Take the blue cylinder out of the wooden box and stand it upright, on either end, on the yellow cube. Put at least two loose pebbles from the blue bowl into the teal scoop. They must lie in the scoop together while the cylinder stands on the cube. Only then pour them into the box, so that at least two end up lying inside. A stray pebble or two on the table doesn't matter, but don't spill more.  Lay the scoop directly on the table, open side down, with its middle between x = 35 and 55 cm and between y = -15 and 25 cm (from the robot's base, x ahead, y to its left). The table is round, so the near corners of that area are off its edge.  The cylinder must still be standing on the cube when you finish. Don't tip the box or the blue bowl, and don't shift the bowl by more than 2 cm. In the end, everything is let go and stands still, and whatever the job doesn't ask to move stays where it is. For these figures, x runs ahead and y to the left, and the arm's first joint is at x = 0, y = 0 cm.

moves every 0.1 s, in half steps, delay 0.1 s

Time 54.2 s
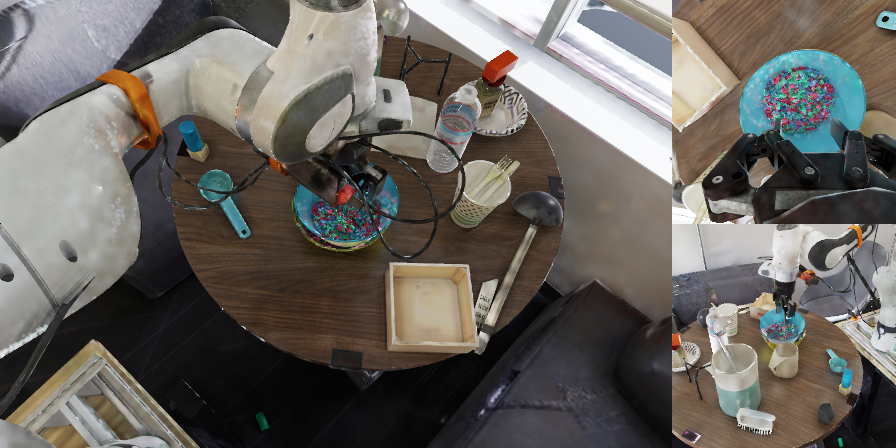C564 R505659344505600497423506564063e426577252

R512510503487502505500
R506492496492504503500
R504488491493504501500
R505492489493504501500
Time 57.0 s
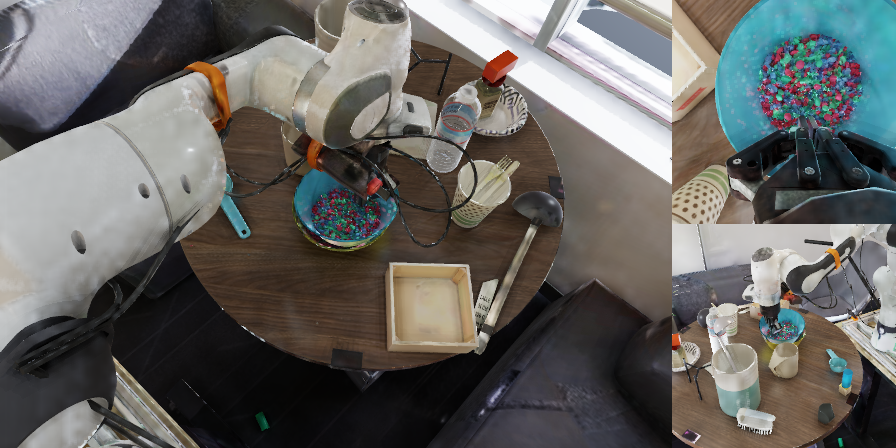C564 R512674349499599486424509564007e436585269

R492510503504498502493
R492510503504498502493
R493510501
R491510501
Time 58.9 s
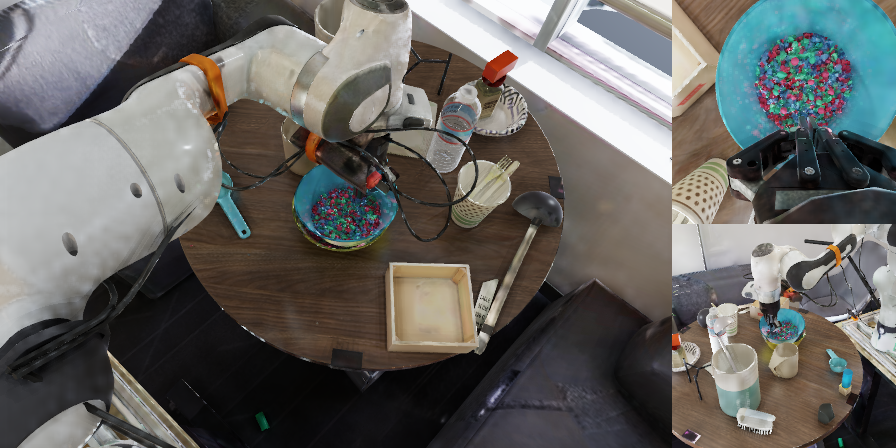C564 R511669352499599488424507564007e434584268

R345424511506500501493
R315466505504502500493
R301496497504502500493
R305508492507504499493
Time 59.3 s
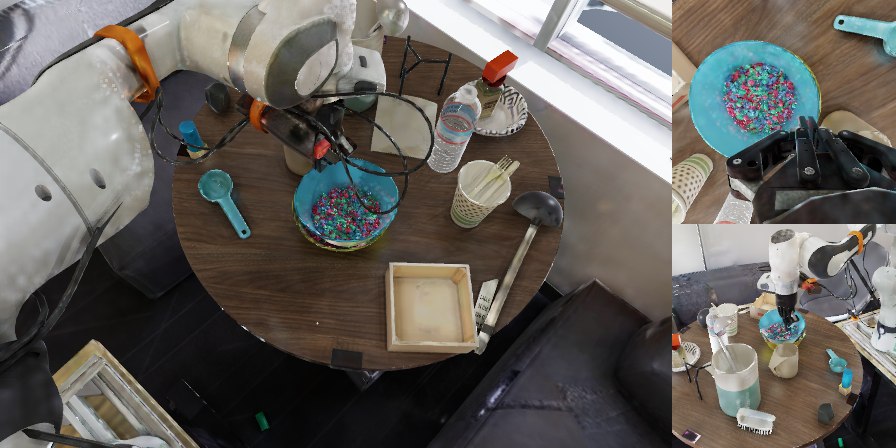C564 R490658357499600492422504563007e427580261

R311510488508504497493
R316512488510504498493
R318512487510504498493
R358536487510504498493
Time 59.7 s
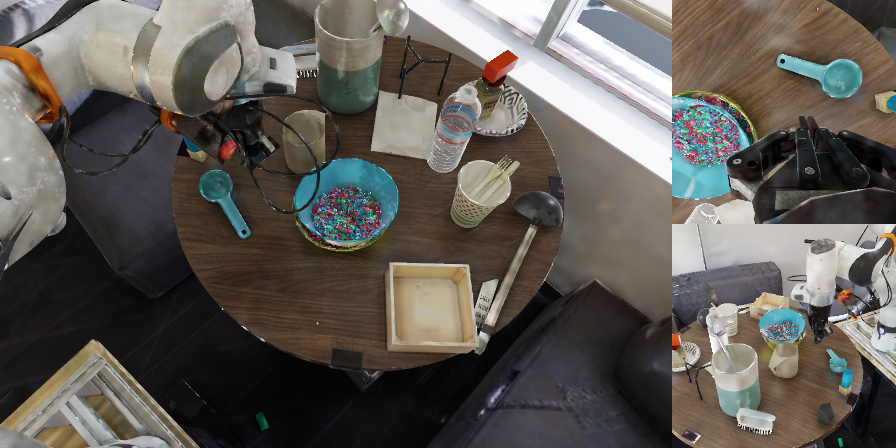C564 R461661359499600495422502563007e419576252

R398556484510504498493
R447562482507504499493
R479558482506504501493
R493532486
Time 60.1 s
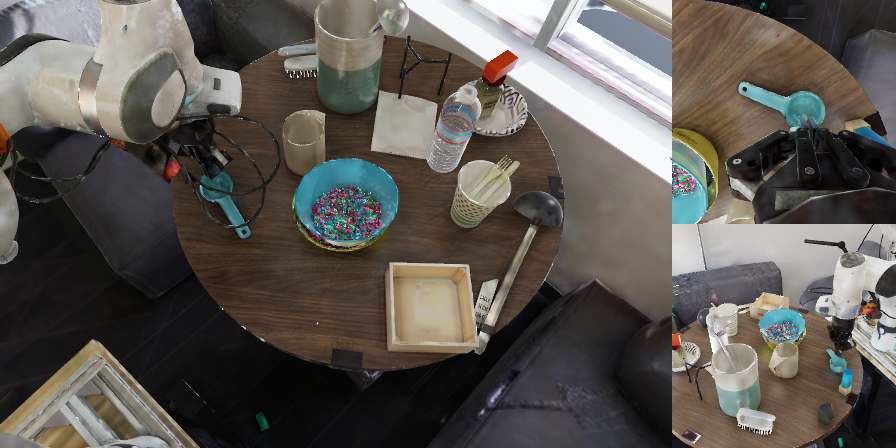C564 R446670359500600498422501563007e415575247

R498510490
R499494493
R501486494
R501486494
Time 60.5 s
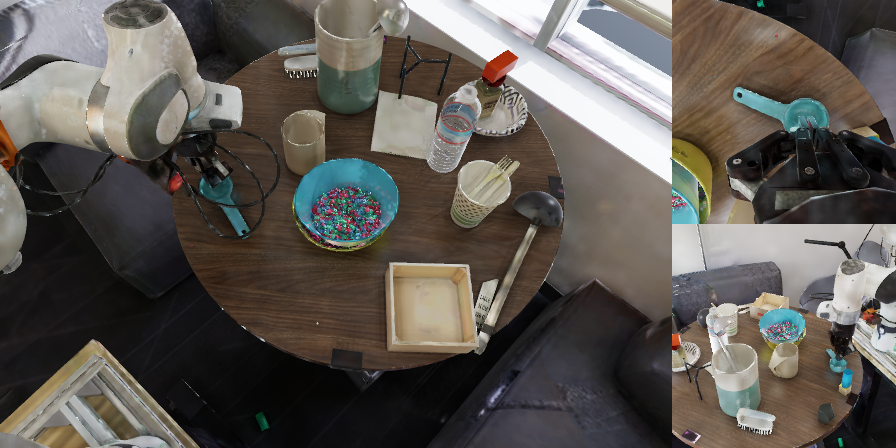C564 R445674359500600499423500563007e415575247

R501486492
R499488493
R496492494
R495496496
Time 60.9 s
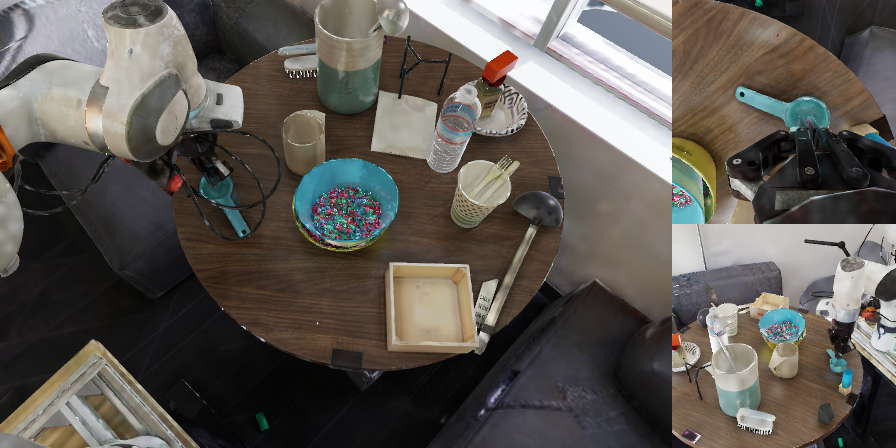C564 R446672358500600501423499564007e415575246

R494500498
hold
hold
hold
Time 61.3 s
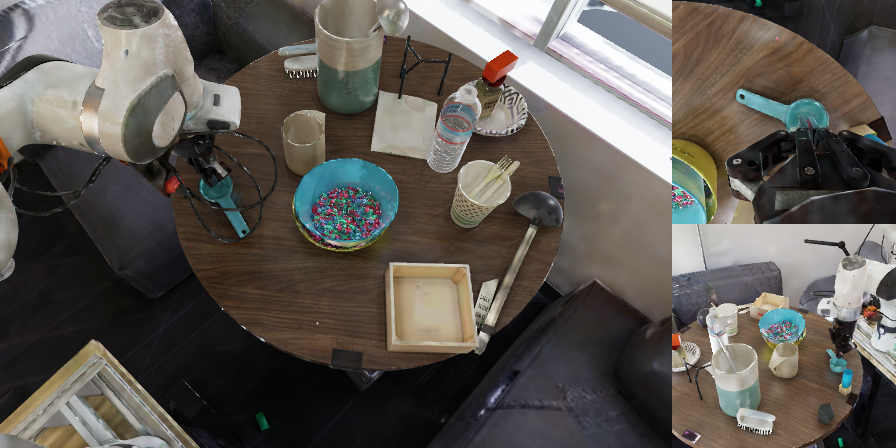C564 R445672357500600501424499564007e414574245

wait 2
R502518505
R503536508
R504548511
R504556515
R504542515
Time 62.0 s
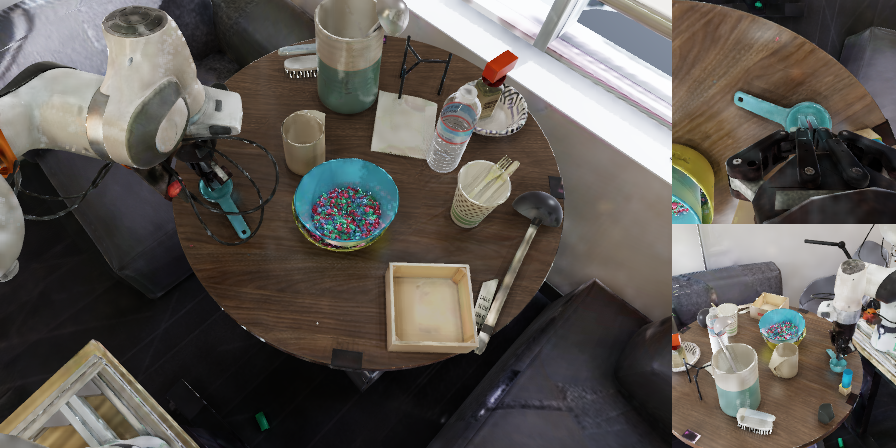C564 R445676357499600500424499564007e415575246

R505528513
R504512511501500498514
R504506511501500498511
R504502511501500498510
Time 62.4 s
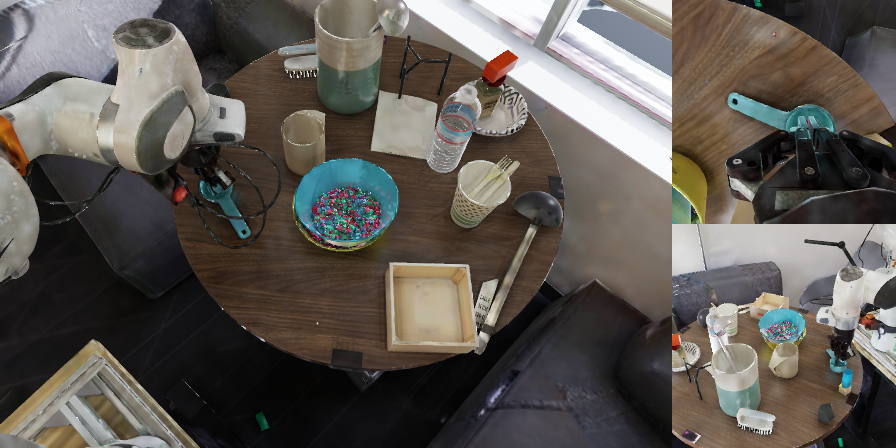C564 R445680358499600500424500565012e415575248

R504502511
R503504508
R503504508
R502502505
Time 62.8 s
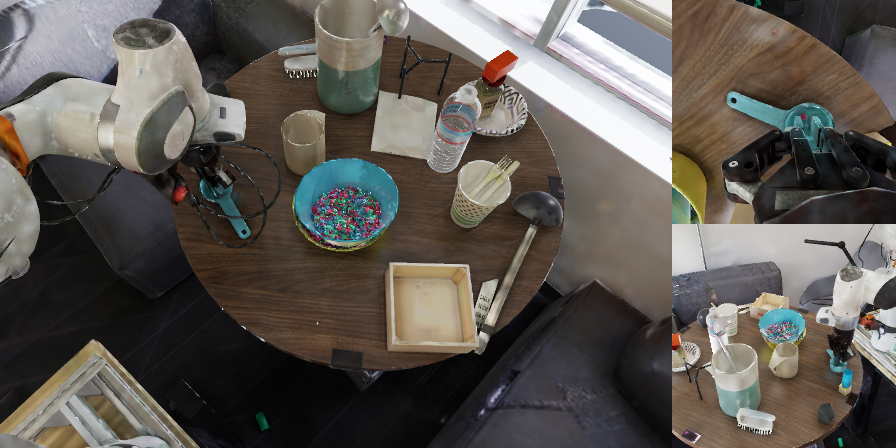C564 R445680358499600500424499565017e416575248

R503500503
R503498503
R501498503
hold
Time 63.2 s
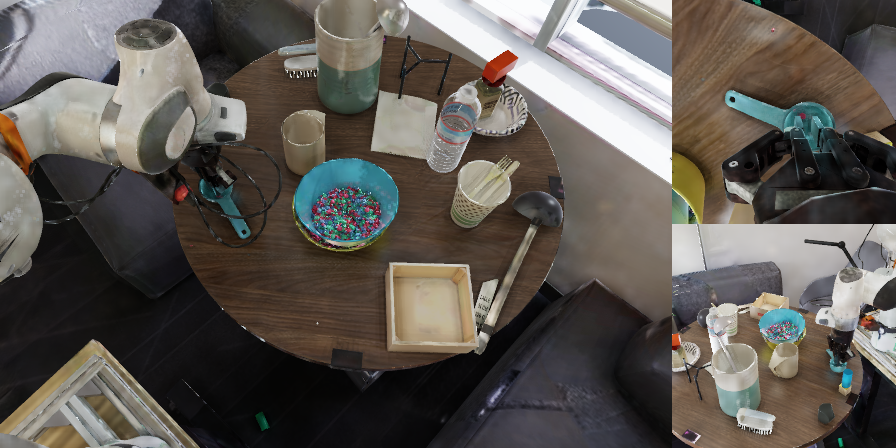C564 R445680359499600500424499565017e416575249

hold
hold
hold
hold
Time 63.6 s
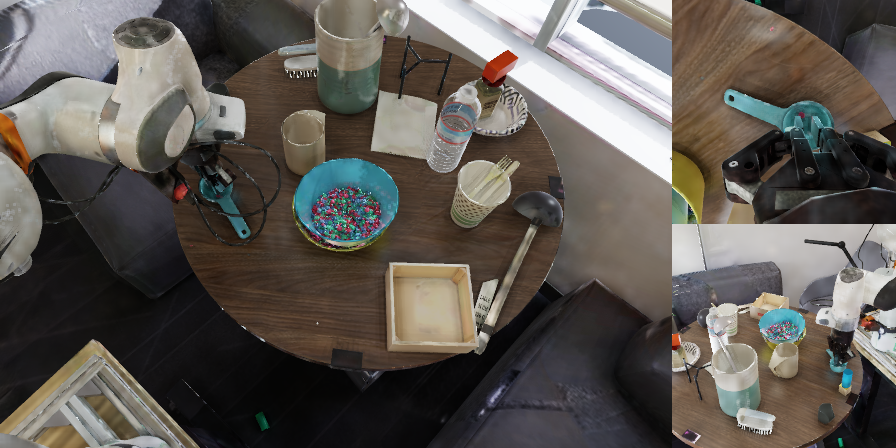C564 R445680359500600500424500564017e416575249

hold
R503458497500502500500
R503418497500506500500
R536384483498524499500
R567366466497542497500
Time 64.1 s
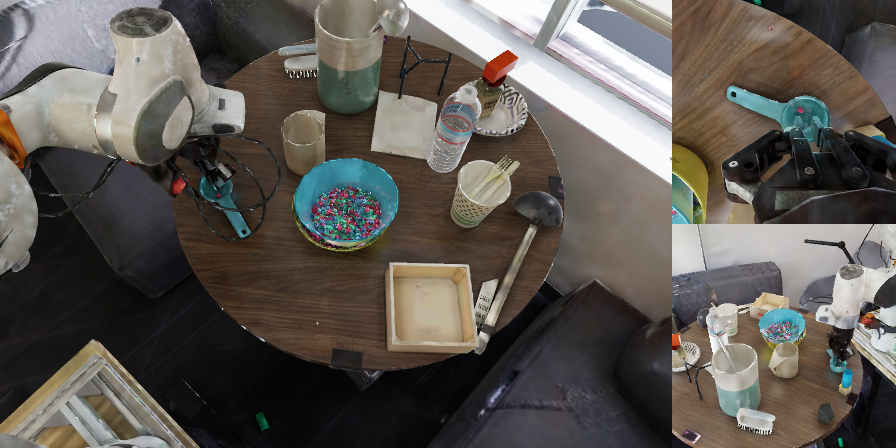C564 R446675360500600500425500566017e416575248

R611392445495562496500
R640426434495574496500
R655456429493580497500
R657474428491584496500
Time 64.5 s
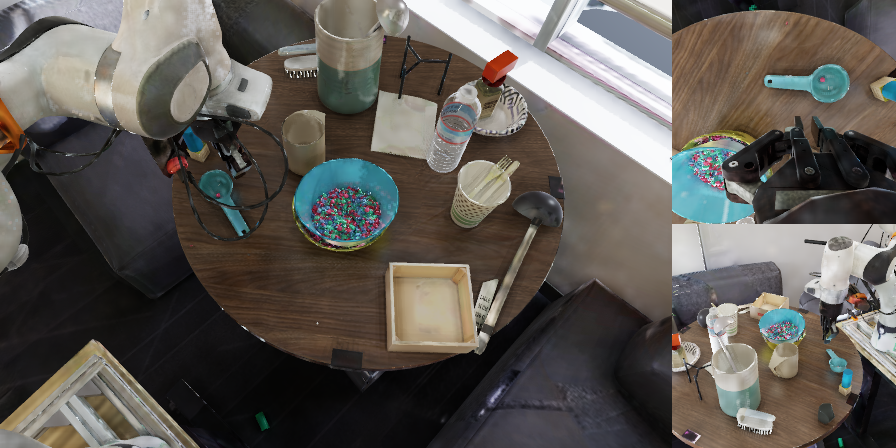C564 R462659354503600499449503586017e416574245

R653478433490584498500
R652478439490584498500
R644492444489584500500
R639504446490584502500
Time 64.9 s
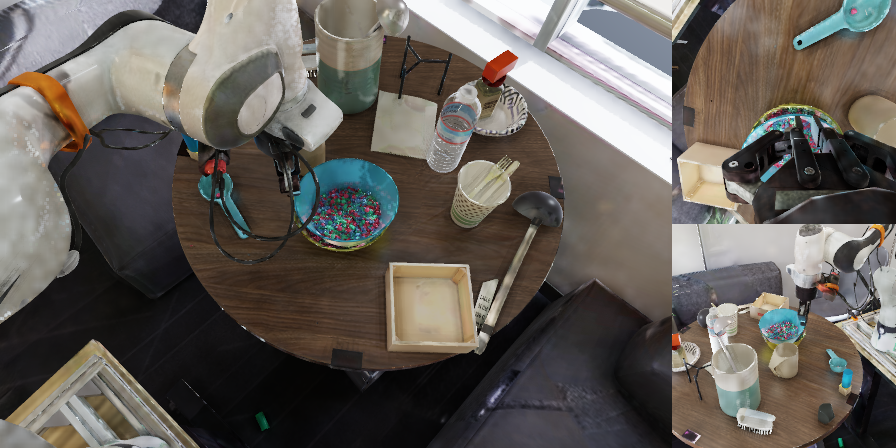C564 R487655343504600493491507599017e420575246

R601536458490570502500
R567562470492556503500
R529568484494538504500
R509562495497524503500
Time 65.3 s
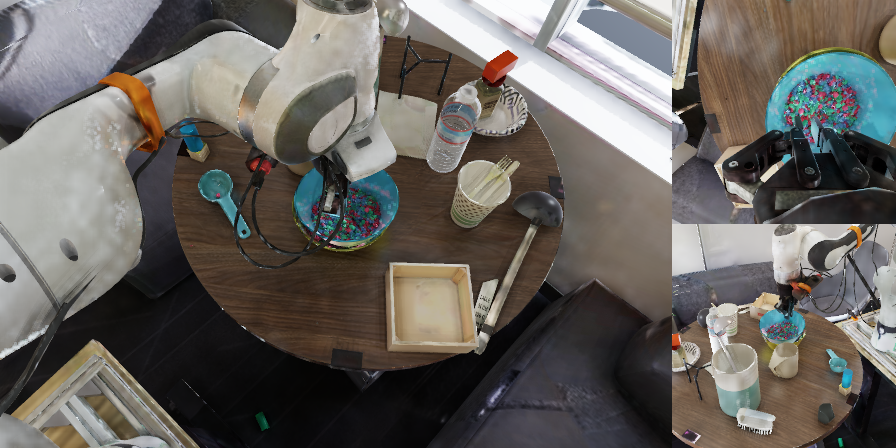C564 R503660336501599488527511596017e426577252

R500538500499514502500
R496520498502506501500
R494506498
R495502496
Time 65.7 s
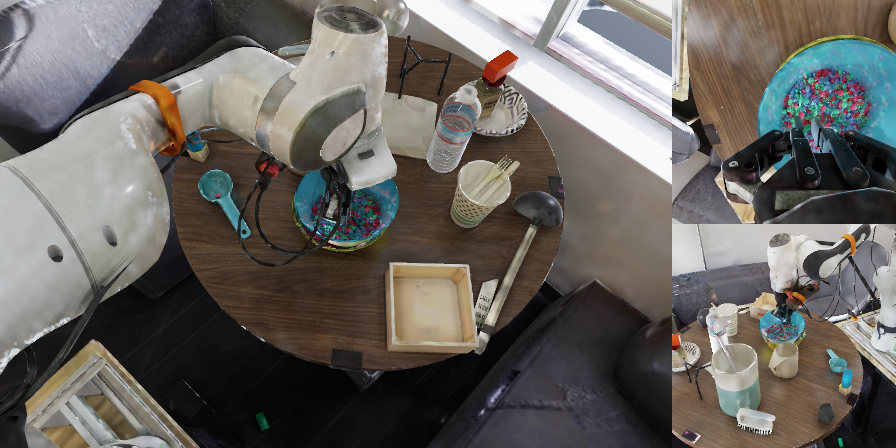C564 R504666336499599485534514593017e428578255

R495502496
R495502496
R493502495
R493500495
R493498495
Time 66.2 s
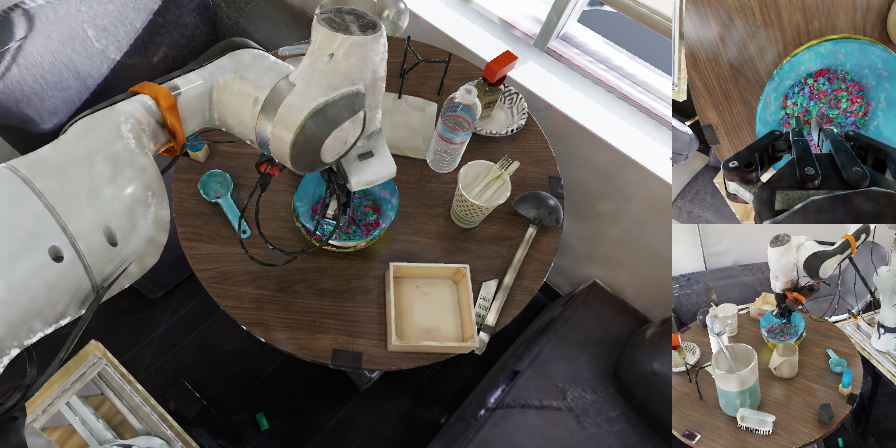C564 R504667336500599486534513593017e428578255

R495498496
R496498498
hold
hold
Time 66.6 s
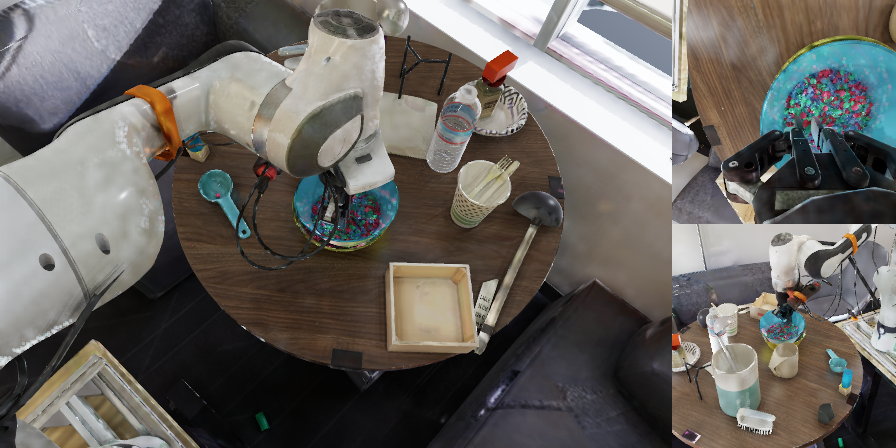C564 R503667335500599487534513593017e427577254

hold
hold
hold
hold
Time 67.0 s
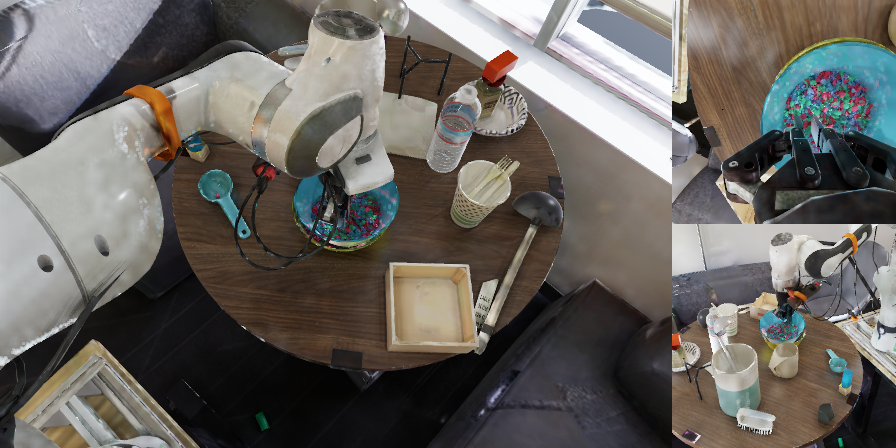C564 R503667335499599487535512593017e427577253

hold
R501516498
R498530495
R499536493
R499536493
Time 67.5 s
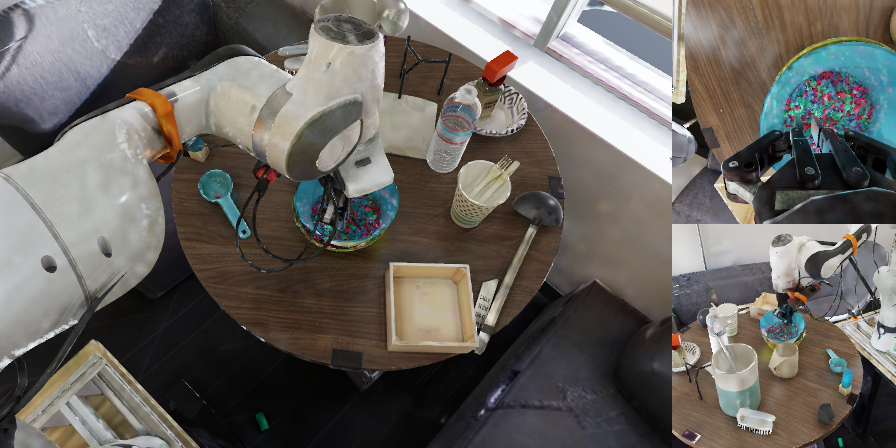C564 R503668335499599487534512593017e427577253

R500528496
R501524498
R502516501
R502510501
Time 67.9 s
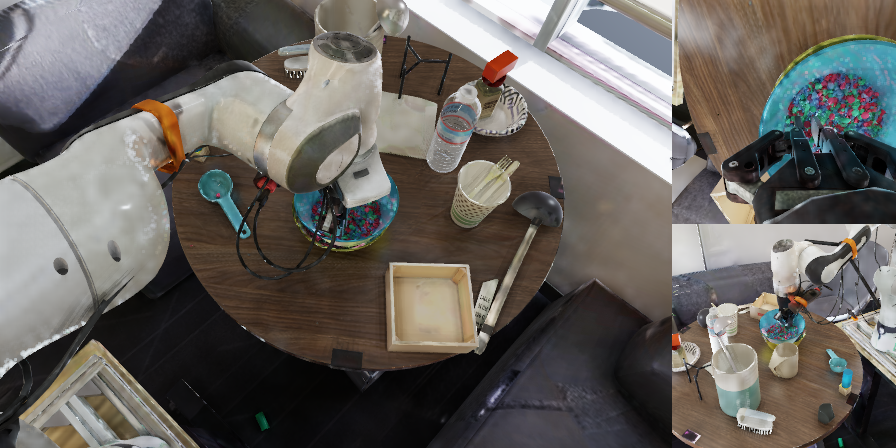C564 R503672334499599487534512593017e427577253

R502508501
R502508501
R502508501500500500482
R502508501500500500482
R501508498499500502486
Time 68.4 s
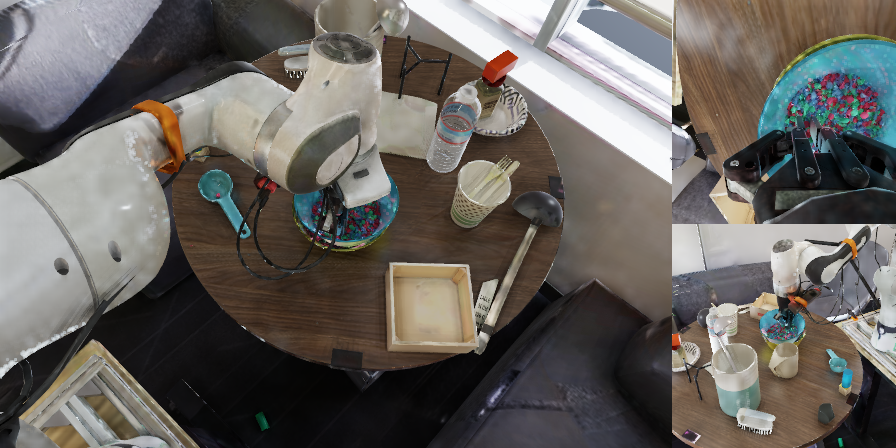C564 R503673334499599488534512593011e427577253

R499508497499500502493
R499508497499500502493
R499506497497500501493
R499506497
R499506497
R499506497
R499506497
R499506497
R499506497
R499506497
R499506497
R499506497
R499506497
R499506497
R499506497
R500474500499490502493
R500442504499478502493
R491404511500456500493
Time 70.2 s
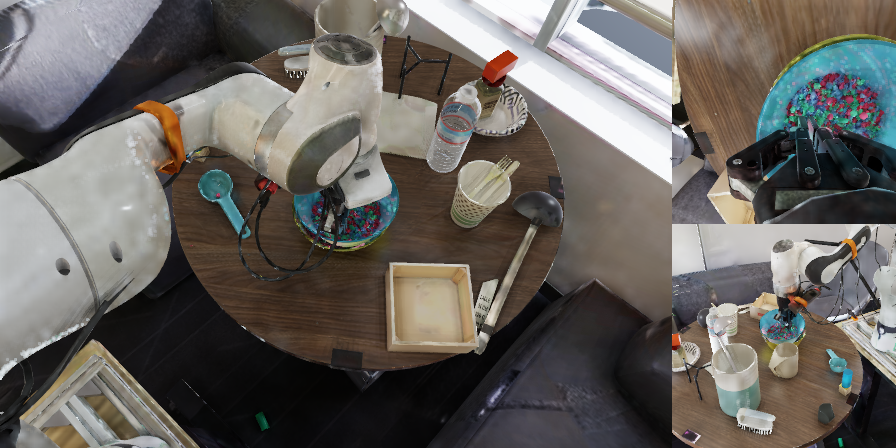C564 R503672334499599488532512594007e427577253

R481370520502440501493
R458382527503428499493
R437410530503422499493
R422450530503418499493
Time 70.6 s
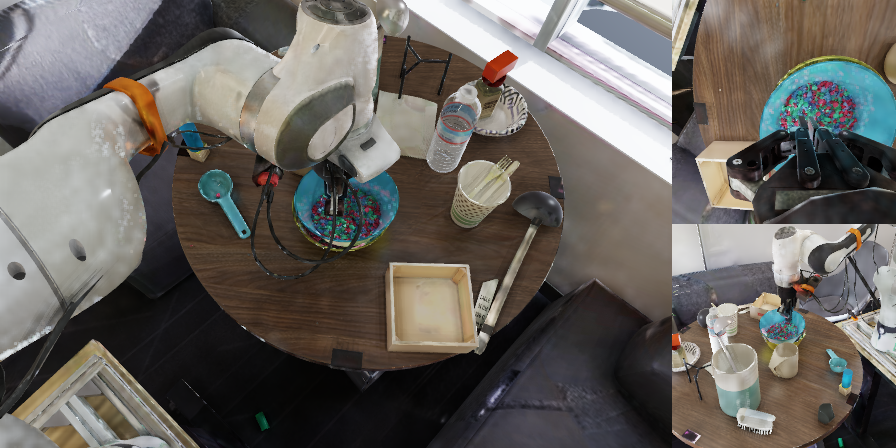C564 R500660338501600490502510600007e425576251

R414480528501418498493
R411496525501416498493
R413502526503416497493
R413500526505416498493
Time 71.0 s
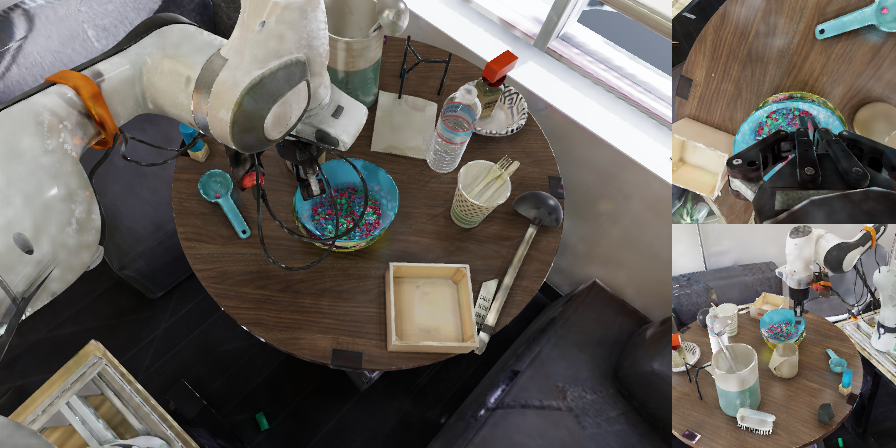C564 R488659343503600492461508592007e421575248

R413498526505416498493
R413496526506416501493
R412496527506416501493
R411498529506418501493
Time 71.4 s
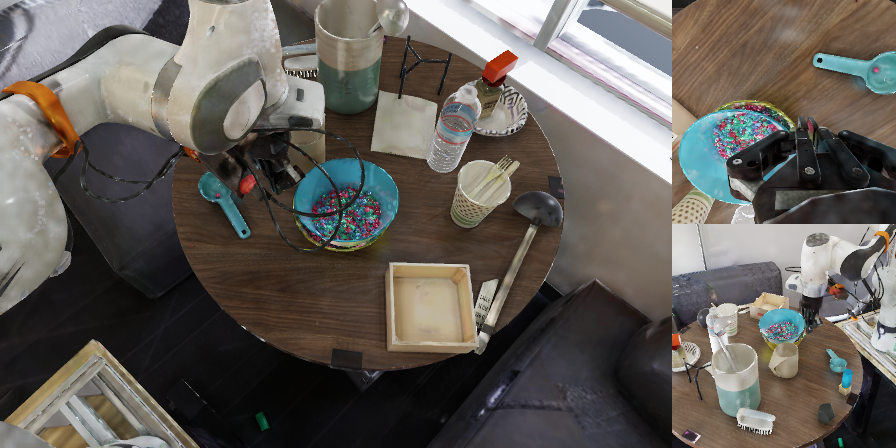C564 R476662348504600495425506566007e418575246

R411498529506418502493
R409498530506416502493
R410498531506416502493
R412496532506416502493
